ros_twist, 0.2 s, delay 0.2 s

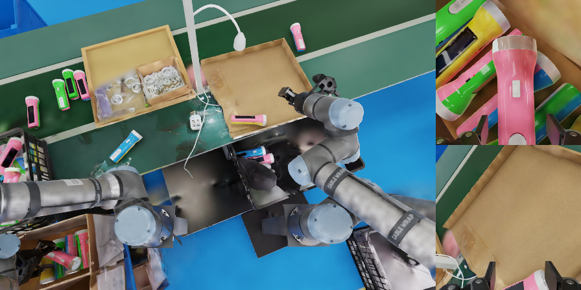R 456 -221 225, 64 23 -74, -33 -78 -53, 55. L -118 732 -70, -2 -32 -95, -93 35 -9, 64. Camera -7 39 954, 35 1 -94, -1 -100 -1

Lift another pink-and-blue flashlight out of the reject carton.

right_twist: {linear: {x: 0.000, y: 0.000, z: 0.000}, angular: {x: 0.00, y: 0.00, z: 0.00}}
right_gripper: {position: 0.055}
left_twist: {linear: {x: 0.000, y: -0.001, z: -0.010}, angular: {x: 0.00, y: 0.00, z: 0.00}}
left_gripper: {position: 0.064}
